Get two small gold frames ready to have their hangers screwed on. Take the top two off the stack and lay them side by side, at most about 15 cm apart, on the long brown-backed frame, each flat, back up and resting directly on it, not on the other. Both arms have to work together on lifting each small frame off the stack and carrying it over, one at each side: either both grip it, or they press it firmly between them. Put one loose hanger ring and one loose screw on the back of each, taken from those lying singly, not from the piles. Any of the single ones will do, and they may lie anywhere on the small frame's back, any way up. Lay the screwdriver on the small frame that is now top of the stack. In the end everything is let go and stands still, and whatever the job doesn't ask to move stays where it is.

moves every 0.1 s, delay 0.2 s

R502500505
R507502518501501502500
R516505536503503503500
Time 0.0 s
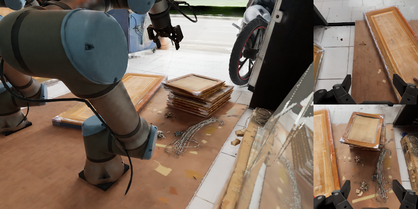C524 R510537483528587540583499444087 L342534591528586543583501445087

R526510554505505505500
R537517567507506506500
R548526575508507507500
R558536577509508507500
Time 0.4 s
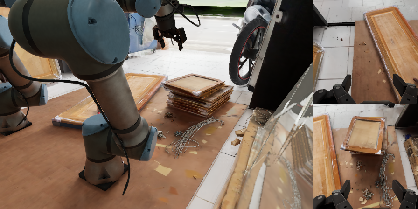C524 R518540500525587543580506441087 L342534591528586543583501445087

R566546575509508507500
R572556567509507507500
R574563557509507506500
R572566545509507505500
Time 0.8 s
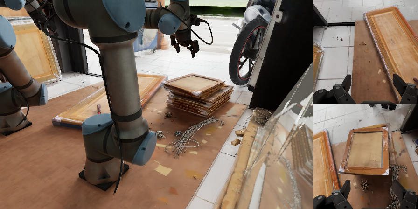C524 R539553524523584550574518435087 L342534591528586543583501445087

R565564533508506504500
R556558522507505504500
R542546513506503503500
R526529507504502502500
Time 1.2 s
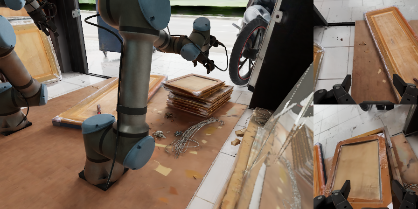C524 R566579540522579557567531432087 L342534591528586543583501445087

R511512502
R503502501
hold
hold
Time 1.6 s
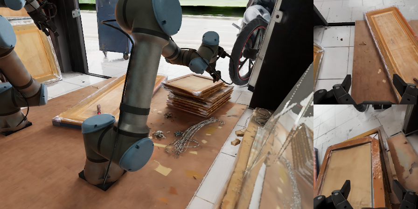C524 R573587541522577560565534432087 L342534591528586543583501445087

hold
L501499502
L506495508500501499500
L513489518
L522483529499502497500
L531481538499502496500
L542481546498503495500
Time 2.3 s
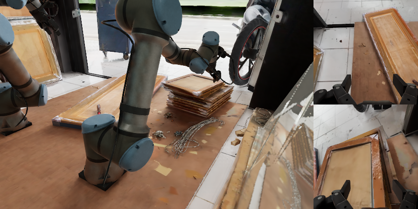C524 R573587541522577560565534432087 L345532595529586543583500444087

L556483552498504495500
L570486557497504494500
L586493558497504494500
L603501556497505493500
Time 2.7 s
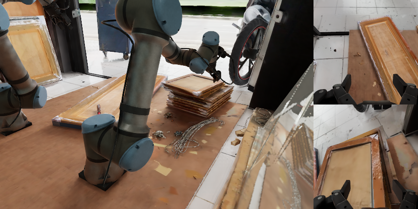C524 R573587541522577560565534432087 L362525612536585539580493441087

L620512550496505493500
L635522540495505493500
L648533526494505493500
L655543509494506494500
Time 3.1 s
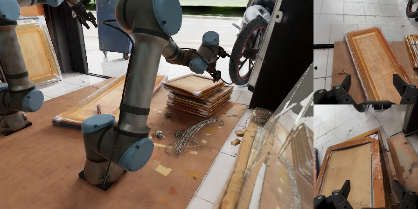C524 R573587541522577560565534432087 L401527630545583533576484437087

L600532500496504496500
L601537488496504496500
L613546475496503496500
L601541476496503497500
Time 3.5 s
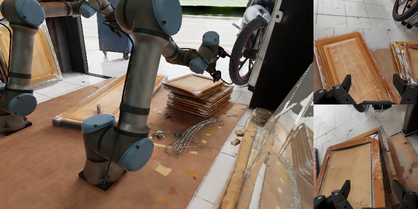C524 R573587541522577560565534432087 L449540633553582524570474434087

L593544467496503497500
L599551456495504496500
L587545459496503497500
L575544455496503498500
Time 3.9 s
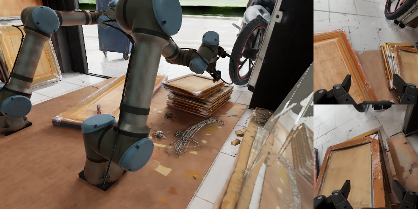C524 R573587541522577560565534432087 L491558619558580516565467432087

L573546449496503498500
L591559430494504497500
L570551439495503498500
L550539452497502498500
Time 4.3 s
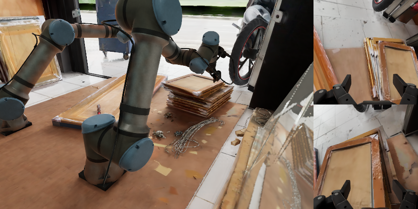C524 R573587541522577560565534432087 L519576599560579509562461432087

L529524470
L512510487
L503502497
hold
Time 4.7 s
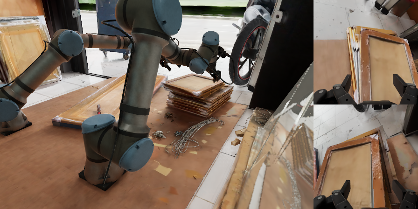C524 R573587541522577560565534432087 L532586586562579506560458432087

hold
hold
R503505502500500500462 L503506501499500500462
R506509503500500500462 L506511503499500500462
R507512505500500500463 L508514504499500500463
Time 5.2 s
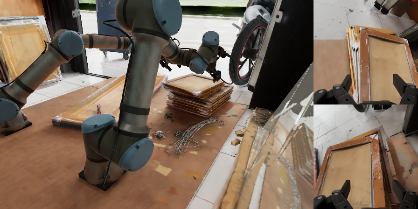C524 R573587541522577560565534432087 L532587586562578506560458432087

R507512505500500500479 L508514506500500500477
R505510504500500500494 L506511505500500500492
R505510504 L506511504
R505510504 L506512504
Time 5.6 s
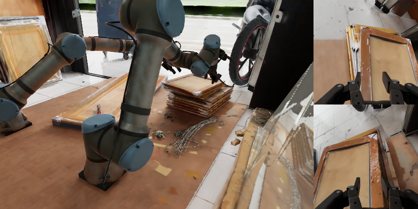C524 R575591543522577560565534432049 L535591587562579505560458432049

R506511505 L507514505
R504508503 L505511504
R502507502 L504509503
R502508502 L503508503
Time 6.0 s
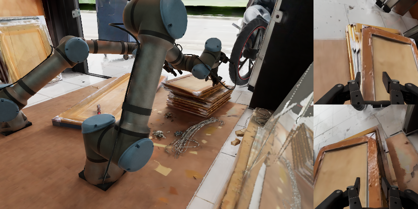C524 R577595544522577560565534432049 L537596588562579505560458432049

R502509502 L503509503
R501509502 L502508502
R499504503 L503505499
R496502505 L505502497
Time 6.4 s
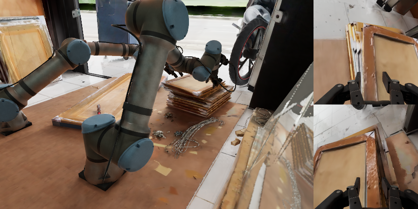C524 R578597545522577560565534432049 L538599589562579505560458432049

R495501505 L505500496
R495500505 L504500496
R497501503 L503500497
R496501503 L503500496
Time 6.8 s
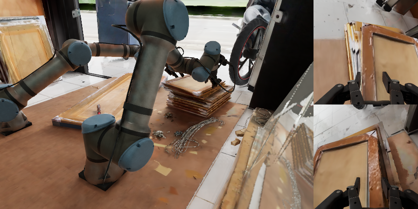C524 R577598547522577560565534432049 L540600588562578506560458432049

R496499503 L503500495
R496498503 L502499495
R496495502 L502495495
R496491503 L502492495
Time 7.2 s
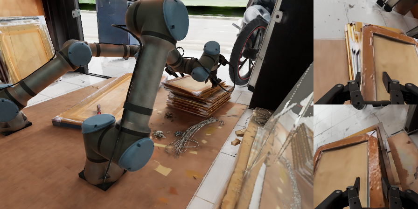C524 R577598547522577560564534432050 L540599589562579506560458432050

R496486503 L502486495
R497482503 L502482495
R497482503 L502480495
R497487503 L502485495
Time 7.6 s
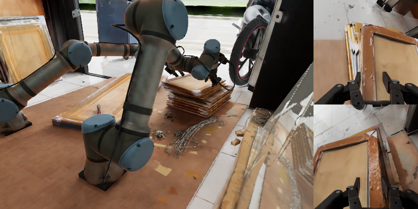C524 R577596547522577559564534431050 L540598588561579506561458432050

R496494503 L502491495
R496497503 L502495495
R496497503 L502495495
R496497503 L502495495
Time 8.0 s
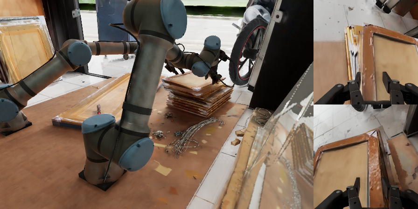C524 R577592547522577559564534431050 L540594589561579506561458432050

R496498503 L502495495
R497498503 L502495495
R497498503 L502495495
R496498503 L502495495
R496498503 L502495495
R496498503 L502495495
R496498503 L502495495
R496498503 L502495495
R493498507 L498495499
R489498512 L493495503
R486498516500498500500 L489495507500500499500
R486498517 L489495507500499499500
R487498517500497500500 L490495507
R486499516500497500500 L490495507500499500500
R486499516501497500500 L490495507500499499500
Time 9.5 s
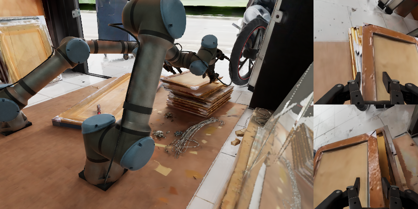C524 R574592551522577559565534432050 L536594592561579507561458433050

R486500516501497500500 L489496507
R486500517 L489495507500499499500
R486499517500497501500 L489495507500499500500
R486499516 L489495507500498499500
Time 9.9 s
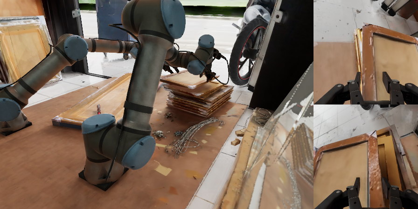C524 R570592557520577560567534434050 L531594597561579508563458434050

R486499516500497501500 L489495507
R485500516 L489495508500499499500
R487499515500497500500 L491495506
R487500515 L491496506500499499500
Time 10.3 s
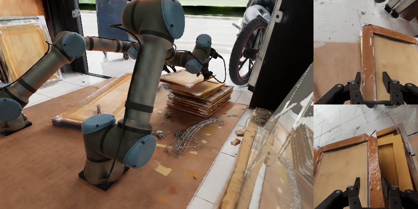C524 R567592561519577561568534435050 L527594600561579510565458436050

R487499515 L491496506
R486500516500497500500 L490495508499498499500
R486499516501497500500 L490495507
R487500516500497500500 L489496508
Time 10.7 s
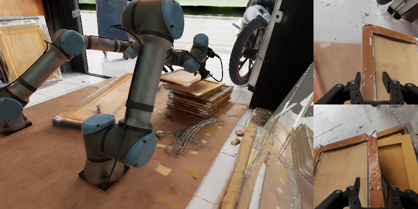C524 R563592566518577561570534437050 L523594604561579511566458437050

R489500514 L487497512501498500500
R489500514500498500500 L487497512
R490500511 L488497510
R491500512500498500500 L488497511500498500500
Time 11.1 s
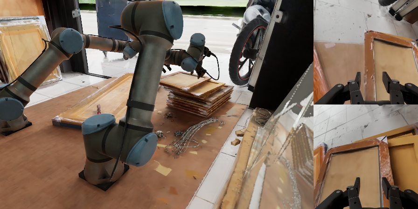C524 R559592572516577561571534439050 L519594607560579512567458439049

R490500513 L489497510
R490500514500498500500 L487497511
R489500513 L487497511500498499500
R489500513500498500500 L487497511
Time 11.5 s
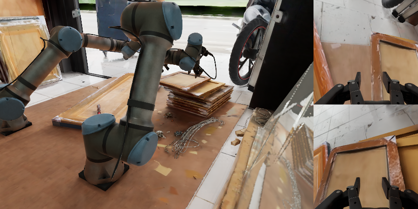C524 R556591576515577562572534440050 L516594610560579513568458440049

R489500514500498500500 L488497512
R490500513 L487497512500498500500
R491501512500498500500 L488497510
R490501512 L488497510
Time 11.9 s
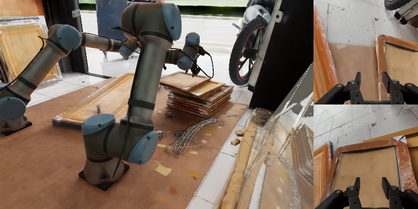C524 R553591581513577562574534442050 L511594615560579514569458441049

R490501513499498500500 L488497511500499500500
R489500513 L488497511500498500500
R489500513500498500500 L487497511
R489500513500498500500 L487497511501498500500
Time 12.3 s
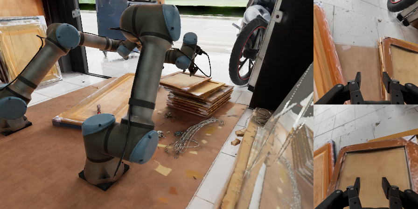C524 R549591586512577562575534443050 L507593619559579515570458443049

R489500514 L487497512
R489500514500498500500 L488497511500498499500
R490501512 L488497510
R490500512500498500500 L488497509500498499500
